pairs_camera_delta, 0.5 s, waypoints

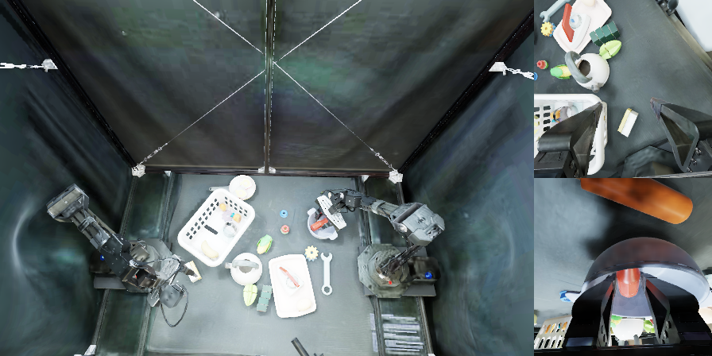R 217 195 1274, -32 59 74, 51 77 -39, 28. L -249 342 968, 57 45 69, -51 85 -14, 61. Camera 1248, 1 -45 -89

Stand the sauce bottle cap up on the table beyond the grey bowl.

R: position x=+3 y=-44 z=-78 rotation rx=-0.4 ry=+3.9 rz=-5.3 grip=-28 | L: position x=+0 y=+0 z=+0 rotation rx=+0.0 ry=+0.0 rz=+0.1
